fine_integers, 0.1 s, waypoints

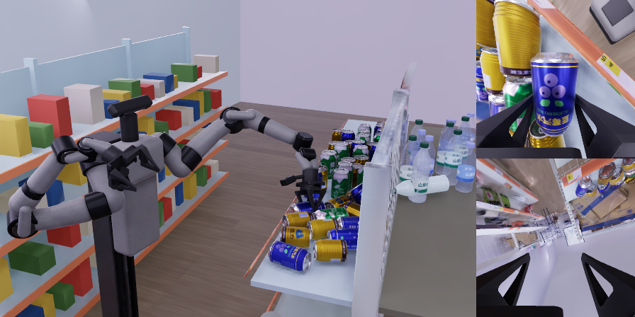R 319 -244 278, 93 4 -36, 8 95 30, 89. L 579 290 37, 23 -42 -88, -74 51 -44, 66. Base. Camera 1208 -1176 795, -50 79 -34, 85 53 0
31897,-24440,27793,2830,19229,2476,8894,57910,28982,3689,-13412,27099,-7644,6577,0,0,0

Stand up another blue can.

31892,-24457,27865,2768,19241,2426,8893,57702,29500,4114,-13414,27094,-7661,5189,-1,0,0
